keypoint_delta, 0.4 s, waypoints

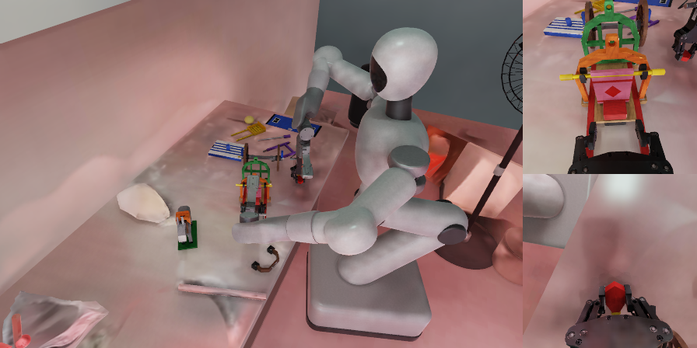R 172 974 1064, 1 100 -6, -99 0 -13, 26. L -32 926 863, 3 51 86, 100 0 -4, 55. Camera 1016, 0 66 75, 100 0 0

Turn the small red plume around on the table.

R502505498473501496524501504 L500500500496500500505500500
